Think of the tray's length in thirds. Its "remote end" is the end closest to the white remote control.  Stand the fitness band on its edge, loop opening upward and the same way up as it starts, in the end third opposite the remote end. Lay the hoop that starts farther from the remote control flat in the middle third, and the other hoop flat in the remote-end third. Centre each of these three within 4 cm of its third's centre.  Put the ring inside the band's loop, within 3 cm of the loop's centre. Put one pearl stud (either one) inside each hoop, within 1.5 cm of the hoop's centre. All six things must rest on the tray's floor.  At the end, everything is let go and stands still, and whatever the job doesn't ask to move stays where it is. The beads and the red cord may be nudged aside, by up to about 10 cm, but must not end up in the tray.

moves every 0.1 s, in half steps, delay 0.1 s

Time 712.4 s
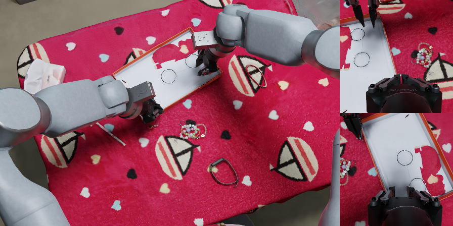C576 R522816355472596496480498598027e586678318 L491816335545589513528500404005e424671288

R511502443496490504500 L507498559e513520509
R515502443496492504500 L503502556e511526507
R517502437498490506500 L507508565
R522504422498488506500 L510508581
R514504445498490504500 L507504561
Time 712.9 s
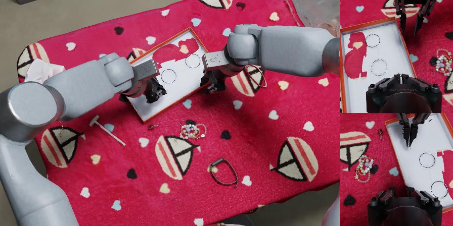C576 R525816342468594492473499596027e595675316 L493817348545589513528500404005e430677291

R513502443498490504500 L502518552
R517502437498488504500 L504534550
R523504420496488506500 L507542557
R514504445498492504500 L504526546
R514504445498492504500 L500514526
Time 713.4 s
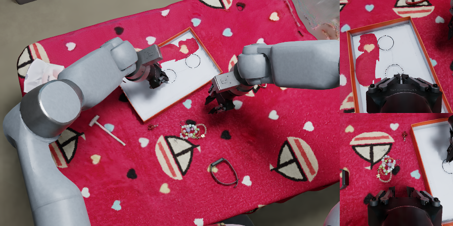C576 R528817327465593487465500594027e601673314 L494824359544589513528500404005e437686294

R515502437498488506500 L499508510
R522504422496488506500 L504510500
R516502445498492504500 L504508500
R514502445498492504500 L504504500e496512498
R517502437498490504500 L504504500
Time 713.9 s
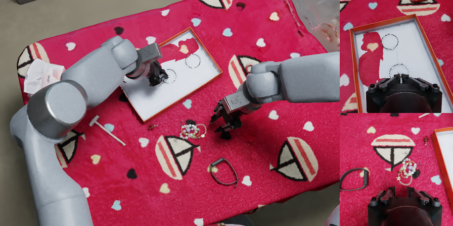C576 R531817314462591484457498590027e607672312 L494826360544589514528501404005e438689294

R522504422496488506500 L502504500
R514502445498492504500
R514502445498494502500 L500502502500500500514
R517502437500494502500 L500502502500500500512
R522504422498494502500 L500502502500500500509
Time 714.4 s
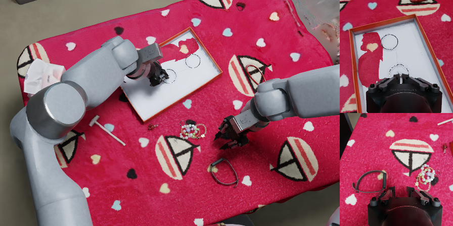C576 R535818298461590480450498587027e611672309 L494826360544589514529501404015e438689294

R517502443
R508500473 L502486500
R504502494 L502476498
L494450498502506502500
L486434495502512502500
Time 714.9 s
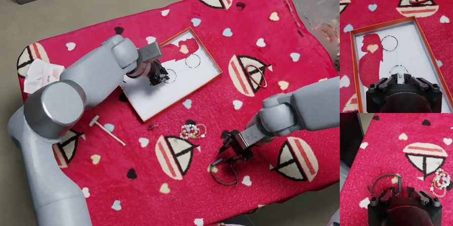C576 R536818292460589479449498586027e614672308 L494820360544589513526502403015e436684293

L486442495500510502500
L469458485502518506500
L452460476501530510500
L461472487502518506500e479476490
L461474489504518506500e475480488
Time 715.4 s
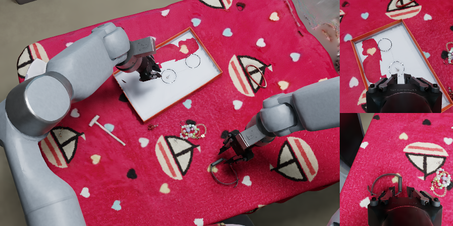C576 R537818292461589479449498586027e614672308 L486809359541591508511504401015e433675292

L454472474501528508500
L467474487502518504500
L461476489502518506500
L448474474501528508500
L459474489502518506500e477480486
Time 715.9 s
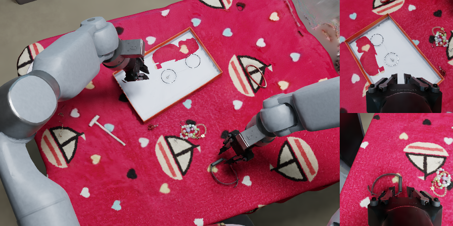C576 R537818292461589479449498586027e614672308 L477803354537593501488506401015e429669290

L459476485502518506500e475482486
L456470476502528506500
L465476485502520506500
L465480489502516506500
L464480479502520506500
